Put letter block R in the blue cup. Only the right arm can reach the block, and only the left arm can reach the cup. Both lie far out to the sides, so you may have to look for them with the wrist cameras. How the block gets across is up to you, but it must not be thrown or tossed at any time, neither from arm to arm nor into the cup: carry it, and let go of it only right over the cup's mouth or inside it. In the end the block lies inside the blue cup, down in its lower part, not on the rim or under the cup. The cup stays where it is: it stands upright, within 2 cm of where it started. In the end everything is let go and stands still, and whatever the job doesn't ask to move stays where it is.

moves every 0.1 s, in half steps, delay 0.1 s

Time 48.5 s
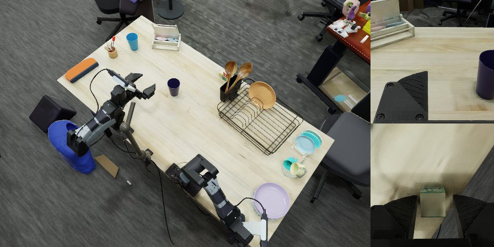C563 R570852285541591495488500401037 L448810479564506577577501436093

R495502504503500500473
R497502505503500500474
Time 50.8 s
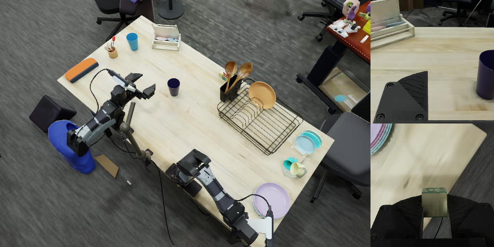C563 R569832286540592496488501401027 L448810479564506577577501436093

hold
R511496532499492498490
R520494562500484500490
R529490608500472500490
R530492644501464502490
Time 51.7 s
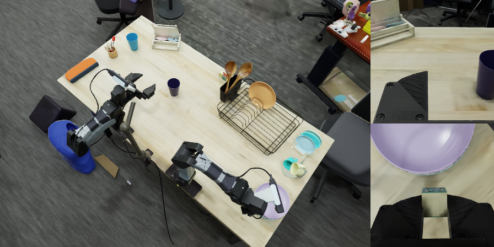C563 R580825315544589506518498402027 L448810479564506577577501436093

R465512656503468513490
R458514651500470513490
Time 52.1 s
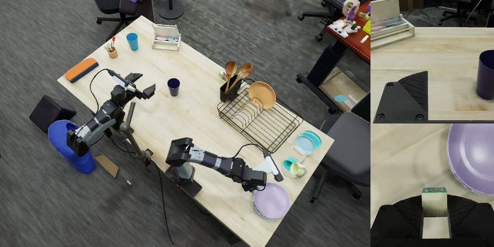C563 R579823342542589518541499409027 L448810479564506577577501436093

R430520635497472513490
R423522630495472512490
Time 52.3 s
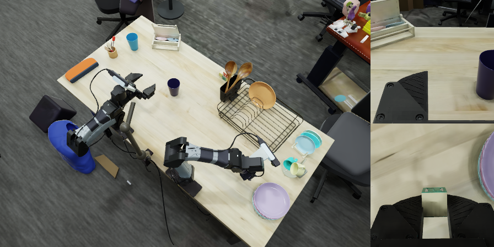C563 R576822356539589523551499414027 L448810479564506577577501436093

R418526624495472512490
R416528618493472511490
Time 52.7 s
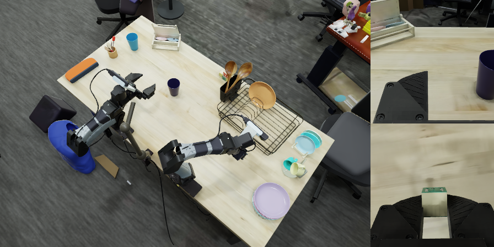C563 R565822381531590531570500429027 L448810479564506577577501436093

R405532601492476506490
R407534597493476504490
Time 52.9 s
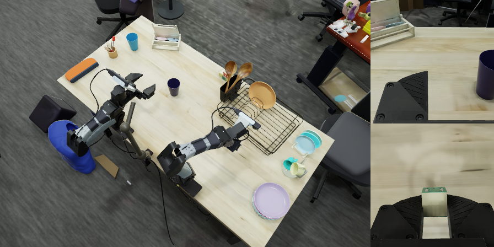C563 R557823392526590534578501437027 L448810479564506577577501436093

R404536591493476501490
R403538590493476498490
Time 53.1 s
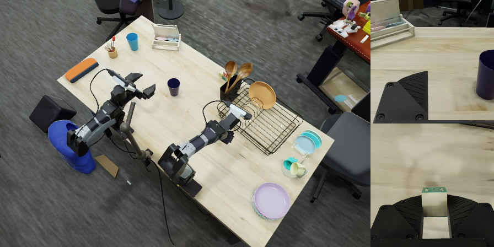C563 R548824401521590537585502447027 L448810479564506577577501436093

R399544585493476498490
R398548581492476499490
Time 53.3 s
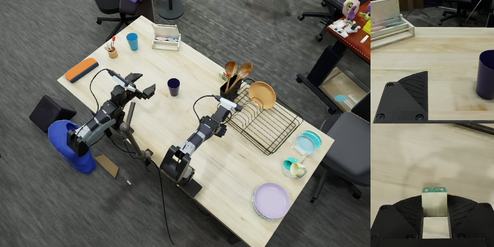C563 R538824410517590539590502456027 L448810479564506577577501436093

R393550572492476499490
R390548567493474498490
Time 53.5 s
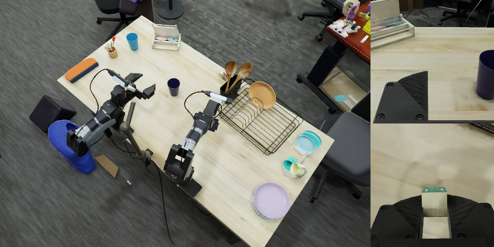C563 R528827418512591540594502467027 L448810479564506577577501436093

R386544560496474495490
R385542555498474494490
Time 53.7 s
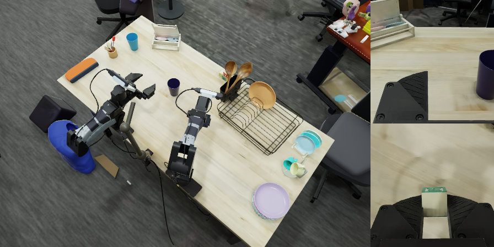C563 R517830424507591540597503477027 L448810479564506577577501436093

R397546548498478494490
R409554541498480494490
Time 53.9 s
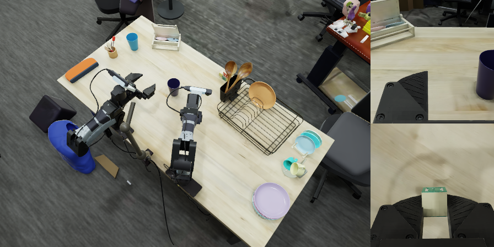C563 R506832428503592540599503488027 L448810479564506577577501436093

R442566530499490493490
R465574521502496493490
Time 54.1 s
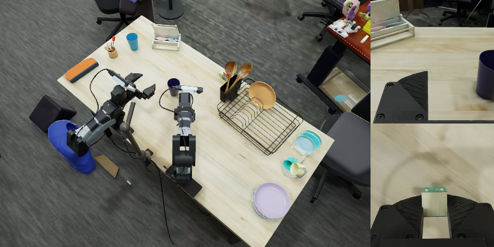C563 R497836431499592539600503495027 L448810479564506577577501436093

R492578509502502493490
R506580501499504493490
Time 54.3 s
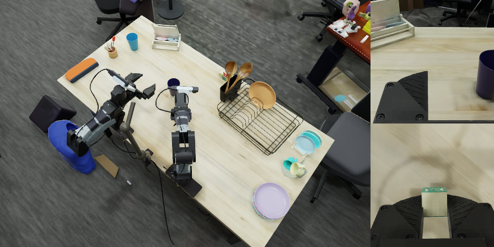C563 R493840433498591540600503498027 L448810479564506577577501436093

R511566501499504493490
R511552504501504492490
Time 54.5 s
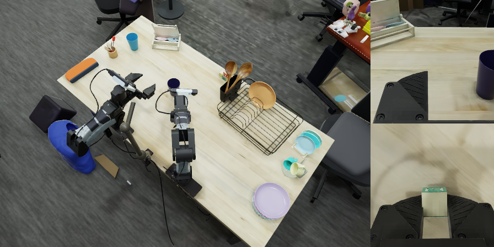C563 R493845433498592540600503498027 L448810479564506577577501436093

R511540501499504493490
R512536495499504493490
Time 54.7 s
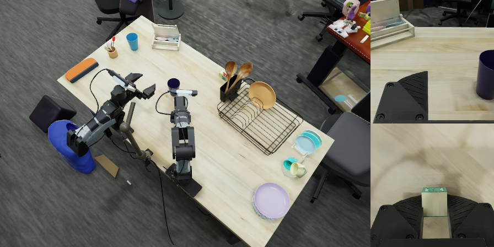C563 R493847434498591541600503498027 L448810479564506577577501436093

R511532491496504493490
R511530485495504494490
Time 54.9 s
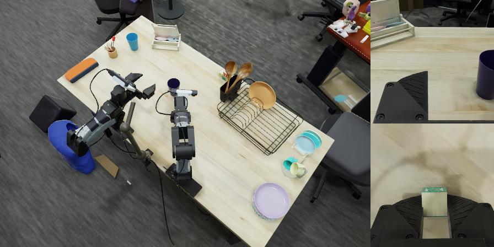C563 R493848435498591542600503498027 L448810479564506577577501436093

R511530485494504492530 L507506484490508513471
R513528484494504492530 L516512466481516524471
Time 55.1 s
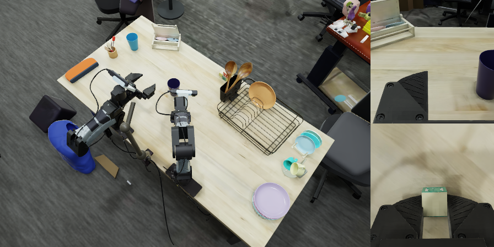C563 R493848435498591542600503498029 L448811479564507577577501436087

R514510473494504492526 L524516447471526537484
R514488463495506494500 L529516435466532544500
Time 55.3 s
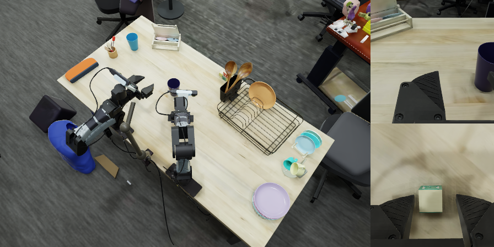C563 R493849435499591542600502497056 L449812477565515574575501434065

R522454448499510496500 L530528429462534549500
R532426435505514496500 L532540425461536553500
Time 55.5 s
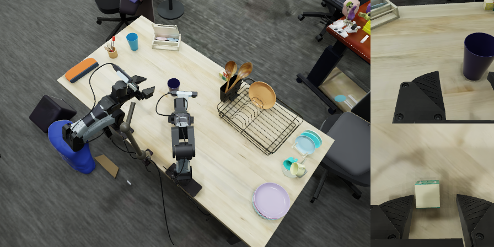C563 R494849433501591541600501496056 L452811473569528567569503428064

R559420418506522495500 L533548421465538552500
R579434404506530495500 L535548420468540549500
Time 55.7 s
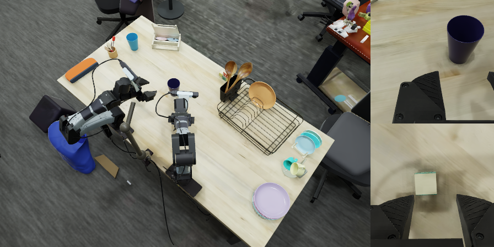C563 R495841430502589545600501494056 L456814467571544556561504421064

R602456388505538493500 L544546418474542544500
R607468381504542492500 L551542417479544541500
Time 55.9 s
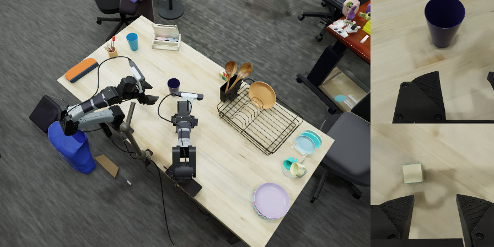C563 R502834424506586550599501486056 L460818461570557543551504414064

R607468381505544493500 L567538414485548535500
R608466386508542494500 L575536415489550530500
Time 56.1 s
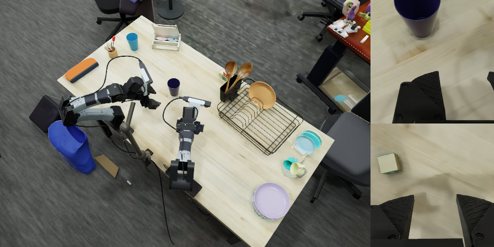C563 R510830416513584553597501474056 L464823454566568530539503408064

R583476406503532495500 L587534413490554526500
R551490427497518497500 L598528412492556519500
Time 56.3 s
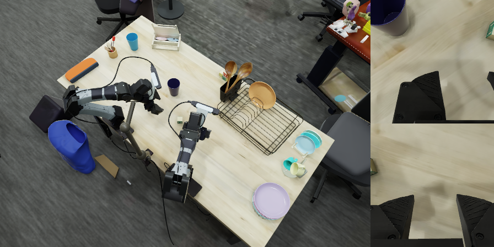C563 R521825408523581554591501460056 L470829447560578518525503403064

R517506455493504501500 L588512431495546507500
R505508468494500502500 L575496446497536497500
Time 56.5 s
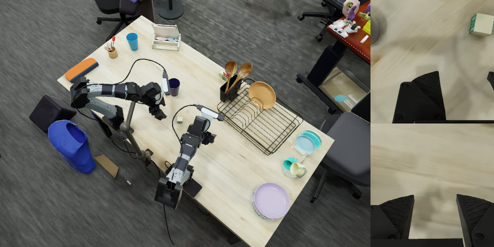C563 R525823403528579554589500454056 L476834440554584507511501401064

R499510480 L551484468499524493500
R494506487 L541482477499518493500
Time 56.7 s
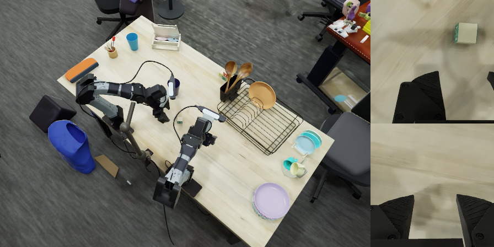C563 R526824401528580552588500453056 L480836437553585502503500400064

R494506489 L529482484501512494500
R495508491 L520484489499508496500
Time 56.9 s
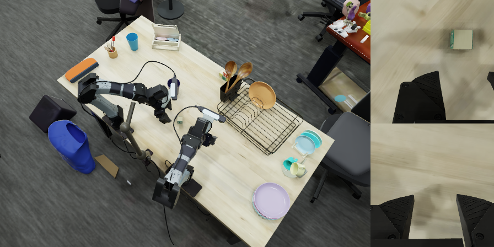C563 R526824401528580552588500453056 L482835436554584500500500400064

R495506491 L514486491499506496500
R495506491 L512486493499504496500
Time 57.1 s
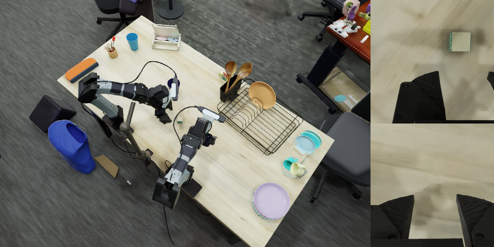C563 R526824401528580552588500453056 L483835435554584500499501400064

R496506493 L512486493499504496500
R498504494 L511486494
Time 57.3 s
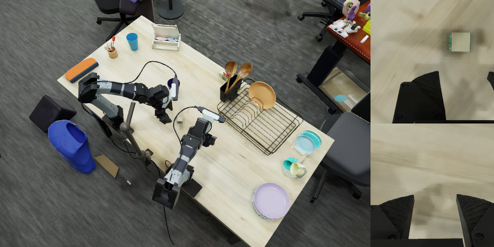C563 R526824400528581552589500454056 L483835435554584500499500400064

R500504497 L511488494
L507492496
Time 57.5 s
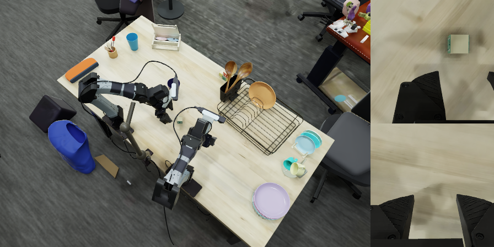C563 R525825400527581552589500454056 L484834435555584499498500400064

L503496497
hold
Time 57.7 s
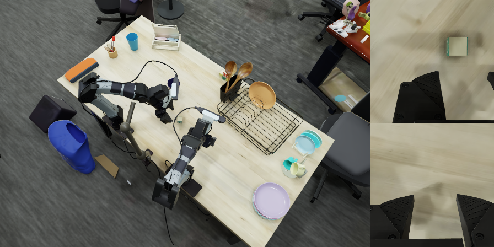C563 R525825400527581552589500454056 L484833434556583499497500400064

hold
hold
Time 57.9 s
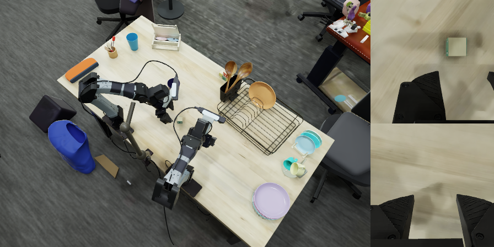C563 R525825400527581552589500454056 L484833434556583498497500400064

L508516501
L517530499
L530550499500498500500
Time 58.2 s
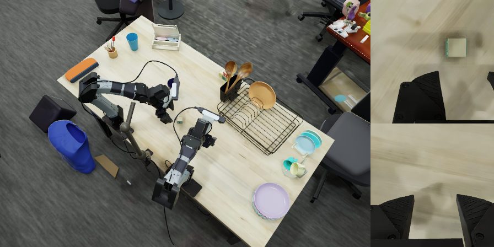C563 R525825400527581552589500454056 L485834434556583498497500400064

L533560499
L524556501
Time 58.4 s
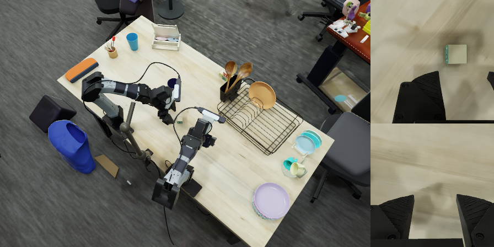C563 R525825400527581552589500454056 L488837434556583498496500400064

L515552503500494500500
L512544505502492499500
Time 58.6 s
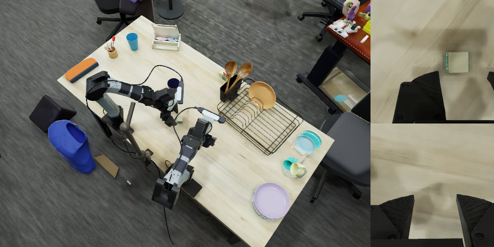C563 R525825400527581552589500454056 L491841433555583497495500400064

L509544505502492499500
L504544507501492502500
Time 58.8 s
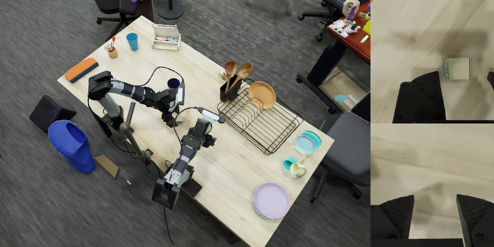C563 R525825400527581552589500454056 L493843433556583497495500400064

L498540507500494503500
L496534508500494503500
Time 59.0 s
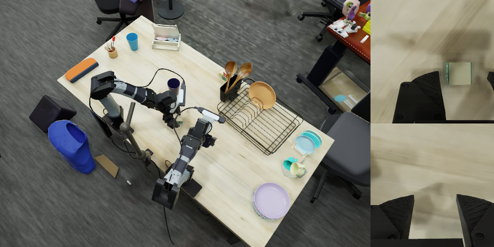C563 R525825400527581552589500454056 L494845433557582497495500400064

L495534507500494503500
L492536506501494504500
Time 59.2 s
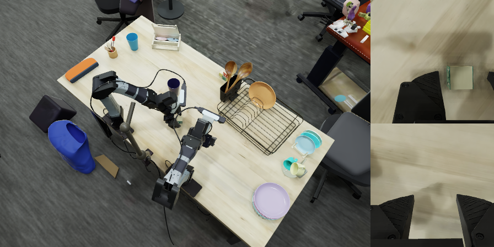C563 R525825400527581552589500454056 L495846433557582497495500400064

L491540508501494504500
L487534506501494504500
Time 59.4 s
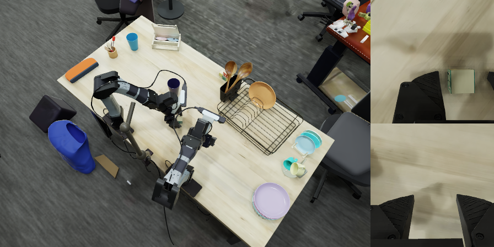C563 R525825400527581552589500454056 L496847433558582497495500400064

L484530506501494504500
L484524506499494506500
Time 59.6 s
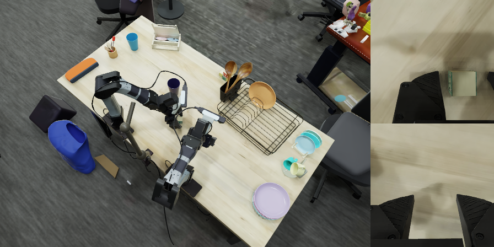C563 R525825400527581552589500454056 L497849433558582497495500400064

L483522504501494507500
L481522505501494507500
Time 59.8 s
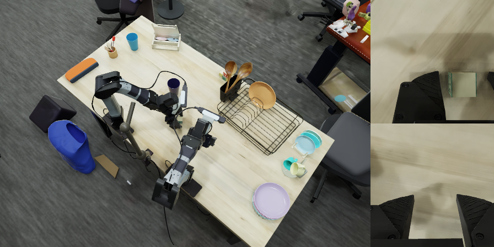C563 R525825400527581552589500454056 L497849433558581497496500400064

L481522505501494507500
L481520505501494507500
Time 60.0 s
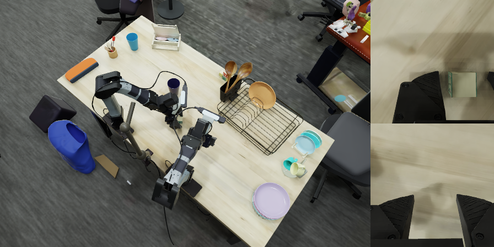C563 R525825400527581552589500454056 L497849433558582498496500400064

L485516504499496506500
L491508502
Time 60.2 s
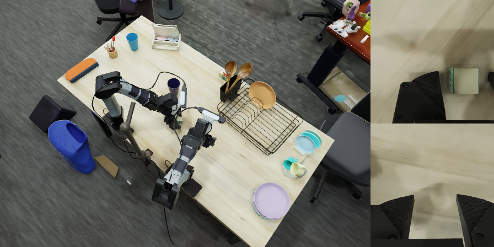C563 R525825400527581552589500454056 L495851433556583498498500400064

L496504501
L497502503
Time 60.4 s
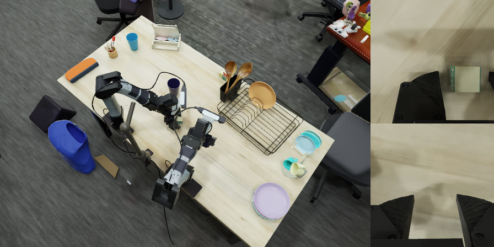C563 R526825400527581552589500454057 L495851434556583499498500400064

hold
hold
L499500498500500500460
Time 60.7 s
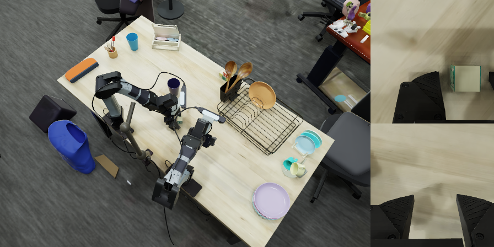C563 R526825400527581552589500454057 L495851434556583499498500400064

L499500498500502500460
L499500498500500500460
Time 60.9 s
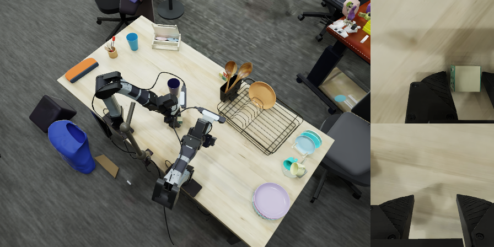C563 R526825400527581552589500454057 L495851434556583499498500400038

L497502500500500500470
L497502497500500500471
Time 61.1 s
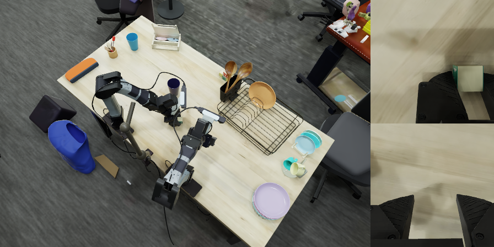C563 R526825400527581552589500454057 L495851434556583499499500400029

L499500498500500500471
L497458500
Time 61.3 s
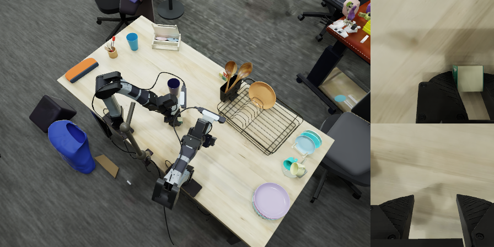C563 R526825400527581552589500454057 L495851434556583499499500400029

L497414500
L500368500
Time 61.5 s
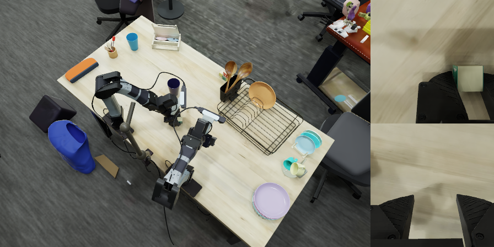C563 R526825400527581552589500454057 L493851434555584499499500400029

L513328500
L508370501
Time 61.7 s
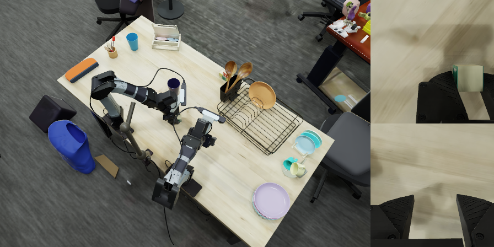C563 R526825400527581552589500454057 L494841434555583499499500400029

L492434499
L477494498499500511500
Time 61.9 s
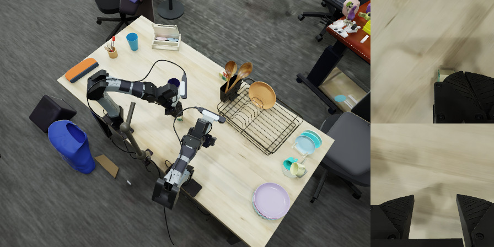C563 R526825400527581552589500454057 L498829434560580500499501400000

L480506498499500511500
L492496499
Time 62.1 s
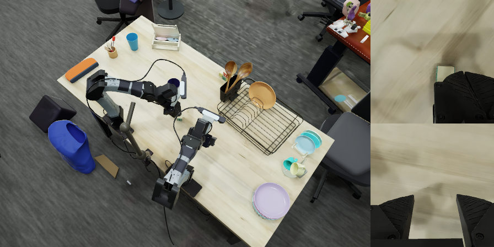C563 R526825400527581552589500454057 L495829434557582499499500400000

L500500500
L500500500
